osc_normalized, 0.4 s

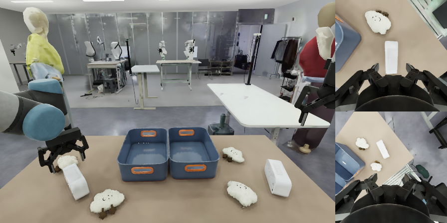R 329 -404 310, 2 0 -100, -67 -74 -2, 85. L 442 337 105, 0 0 -100, -69 72 0, 85. Camera -27 -24 505, 92 1 -38, 1 -100 -1

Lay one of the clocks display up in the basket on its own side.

[0.000, 0.000, 0.000, 0.000, 0.000, 0.000, -1.00, -0.015, -0.024, -0.063, 0.000, 0.000, 0.000, -1.00]
